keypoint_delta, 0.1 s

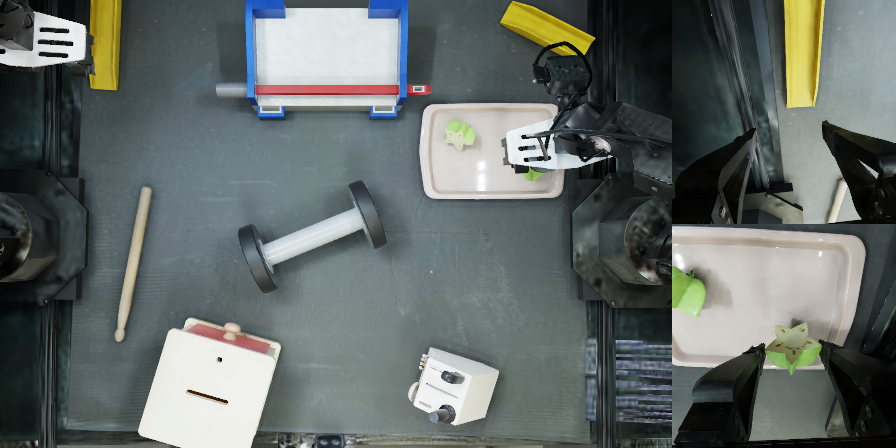R 304 805 119, -2 100 2, 100 2 7, 47. L -375 766 243, 0 100 9, 100 1 -5, 61. Camera 854, 1 100 3, 100 -1 0

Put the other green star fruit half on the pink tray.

R499510502525501497482499494 L500500500500500500500500500
